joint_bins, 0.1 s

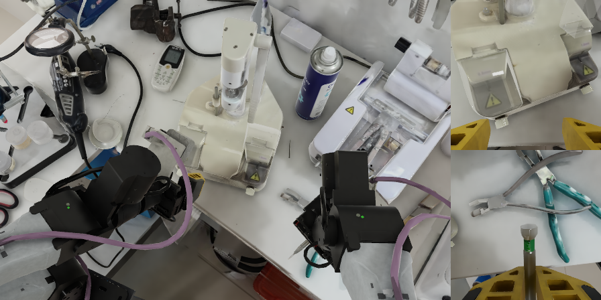R joints 23 79 54 -53 1 49, 248 -128 113, 20 7 -98, -43 -89 -15, 7. L joints -26 50 19 -10 -6 -14, 253 127 110, 73 -23 -65, -21 -97 12, 54. Camera 46 -47 831, 35 15 -92, 41 -91 0

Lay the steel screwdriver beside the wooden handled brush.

122 130 127 128 132 124 0 128 129 127 130 128 129 150
